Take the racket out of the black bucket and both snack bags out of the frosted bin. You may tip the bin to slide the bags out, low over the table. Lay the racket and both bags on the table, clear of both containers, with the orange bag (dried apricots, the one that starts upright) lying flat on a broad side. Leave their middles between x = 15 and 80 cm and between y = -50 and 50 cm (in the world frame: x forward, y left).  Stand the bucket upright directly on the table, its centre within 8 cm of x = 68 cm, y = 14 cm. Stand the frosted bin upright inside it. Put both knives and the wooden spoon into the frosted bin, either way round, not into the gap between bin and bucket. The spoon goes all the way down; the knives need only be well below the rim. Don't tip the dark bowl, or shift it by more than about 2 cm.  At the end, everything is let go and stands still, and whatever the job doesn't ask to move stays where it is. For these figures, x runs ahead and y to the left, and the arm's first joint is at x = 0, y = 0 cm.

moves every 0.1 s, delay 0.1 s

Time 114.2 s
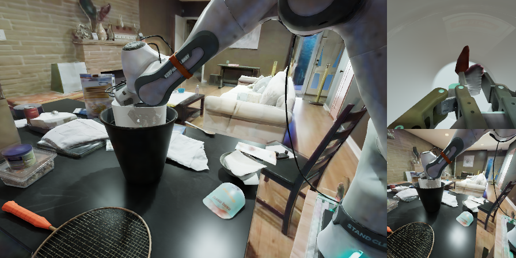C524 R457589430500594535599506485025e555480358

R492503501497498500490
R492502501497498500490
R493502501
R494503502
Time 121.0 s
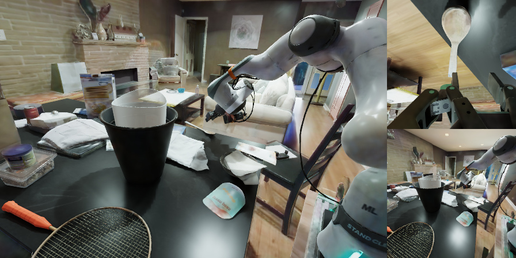C524 R530609516459573554421501439042e594499400

R504516528504502504500
R502504523504502503500
R501499519504501503500
R502499516503501502500
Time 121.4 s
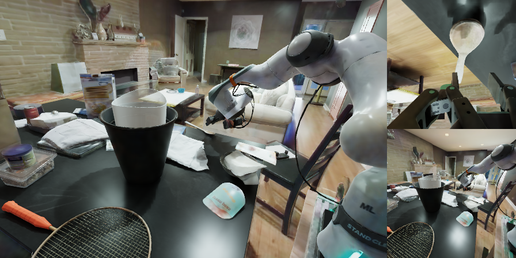C524 R530613520457572555420499439042e597507404

R504502515503501502500
R506504513
R505505509
R503504505
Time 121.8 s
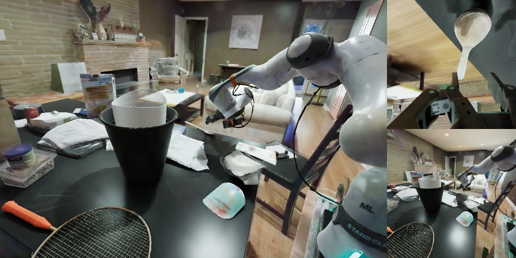C524 R532613523457570557420499440042e597509405

hold
R497498499
R496497498
R498497498
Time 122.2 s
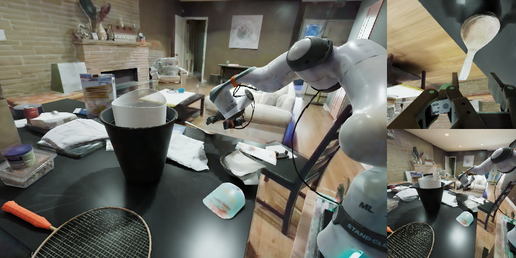C524 R532613524456569558420499440042e598511405

R500498498
R501499498
R501499498
R501499498
R501499498
R501499498
R491507509
R481515520
R471522530
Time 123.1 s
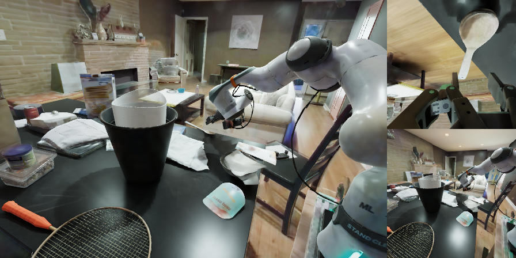C524 R531614525457570557420501439042e595513405

R463528537
R468534532
R477537526500502502500
R489537518500503502500
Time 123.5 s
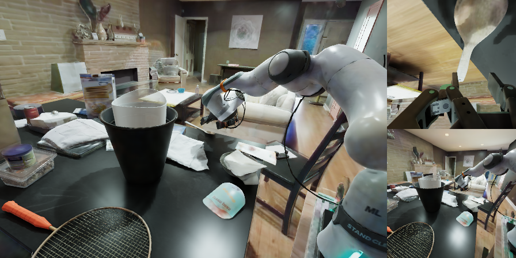C524 R521619531458570557421502439042e585521405

R497534514499502502500
R500529511499502503500
R500524509499502503500
R499518507499501503500
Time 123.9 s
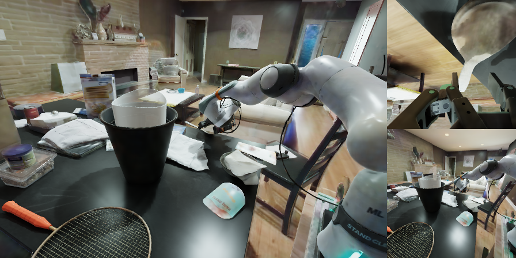C524 R521627533459570558420502440042e581529406

R498513506499501503500
R497510504498501503500
R497508503498501503500
R497508503498501503500
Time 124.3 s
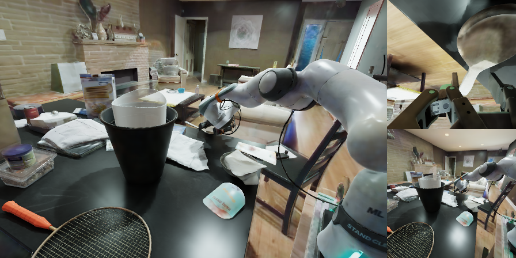C524 R521628534459570558420503440042e581532406

R498509502498501503500
R499509502
R500507501
R499503501
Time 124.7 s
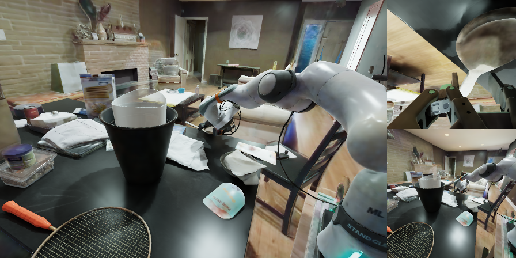C524 R521630535458570558419500441042e581534406

hold
hold
hold
hold
